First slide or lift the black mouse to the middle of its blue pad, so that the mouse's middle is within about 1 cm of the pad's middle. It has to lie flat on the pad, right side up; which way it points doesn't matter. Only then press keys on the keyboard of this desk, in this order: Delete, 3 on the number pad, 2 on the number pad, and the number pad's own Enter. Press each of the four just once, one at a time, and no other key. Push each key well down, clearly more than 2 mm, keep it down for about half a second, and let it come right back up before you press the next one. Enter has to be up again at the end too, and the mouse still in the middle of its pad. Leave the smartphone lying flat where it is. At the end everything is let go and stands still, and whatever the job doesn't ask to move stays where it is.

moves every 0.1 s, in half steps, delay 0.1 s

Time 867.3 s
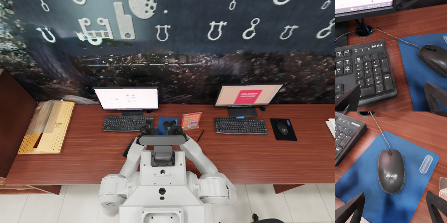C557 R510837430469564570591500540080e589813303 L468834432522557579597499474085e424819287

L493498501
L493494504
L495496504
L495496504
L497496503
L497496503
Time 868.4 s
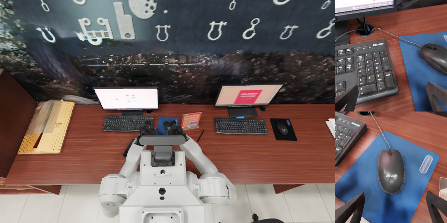C557 R510837430469564570591500540080e589813303 L467834431522557580597500474089e423819285

hold
hold
hold
hold
hold
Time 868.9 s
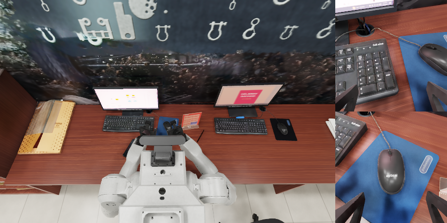C557 R510837430469564570591500540080e589813303 L467834431522557580597499474089e423819285

hold
hold
hold
hold
hold
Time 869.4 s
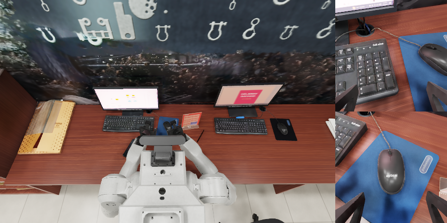C557 R510837430469564570591500540080e589813303 L467834431522557580597499474089e423819285

done
